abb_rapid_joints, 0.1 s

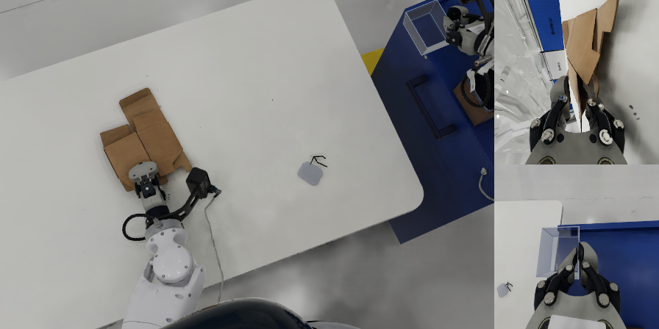R joints -51 -39 90 -48 -43 -30 33, 546 -628 190, 81 3 -59, -2 -100 -7, 2. L joints 50 -95 -36 -38 148 18 -34, 563 36 32, 95 -4 -30, -30 0 -95, 18. Camera 203 -40 1126, 25 -11 -96, -42 -91 0
T_ROB_R: MoveAbsJ [-50.7,-39.4,90.2,-47.8,-42.6,-30.3,33.4], vmax, fine, tool0;
T_ROB_R: g_MoveTo 1.8;
T_ROB_L: MoveAbsJ [49.9,-94.5,-36.3,-38.0,147.7,17.9,-33.8], vmax, fine, tool0;
T_ROB_L: g_MoveTo 17.7;

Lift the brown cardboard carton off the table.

T_ROB_R: MoveAbsJ [-49.8,-39.9,89.5,-46.0,-43.5,-30.9,32.0], vmax, fine, tool0;
T_ROB_R: g_MoveTo 0.0;
T_ROB_L: g_MoveTo 17.5;
